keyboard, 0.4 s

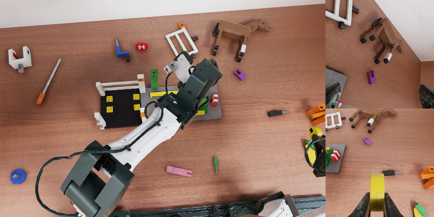R 398 652 151, -10 56 83, 99 2 10, 11. L 133 717 375, 34 52 78, 57 -78 26, 72. Camera 910, 1 94 33, 100 -1 0

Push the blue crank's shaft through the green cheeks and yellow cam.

R> a1 x11 L> a36 r16 w28 k1 e1 j9
